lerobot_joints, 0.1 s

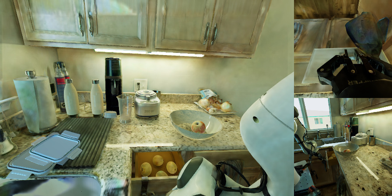R joints 83 64 -25 -106 -49 163 139, 355 445 -135, 53 -17 -83, 34 94 2, 22. Camera 89 679 439, 86 -39 -32, -40 -92 5
{"j1.pos": 83.0, "j2.pos": 63.7, "j3.pos": -24.8, "j4.pos": -106.5, "j5.pos": -48.6, "j6.pos": 163.2, "j7.pos": 139.0, "grip.pos": 26}

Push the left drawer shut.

{"j1.pos": 75.5, "j2.pos": 67.4, "j3.pos": -26.1, "j4.pos": -100.2, "j5.pos": -49.8, "j6.pos": 165.0, "j7.pos": 132.0, "grip.pos": 26}
